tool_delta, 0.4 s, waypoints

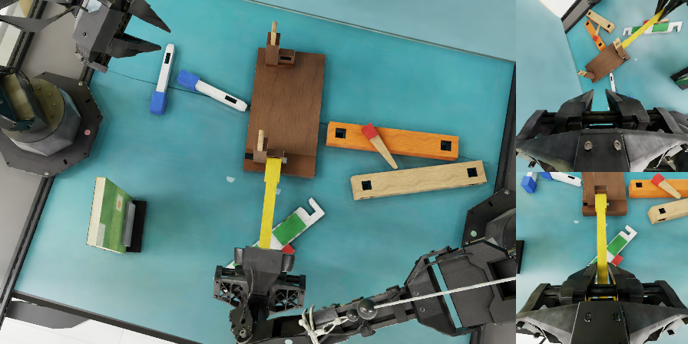R 9 922 61, 8 74 66, 99 -1 -11, 19. L -150 697 377, 70 72 -5, -52 45 -73, 24. Camera 979, 0 97 23, 100 0 0

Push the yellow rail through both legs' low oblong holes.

R507501507500500500481 L500500500500500500501
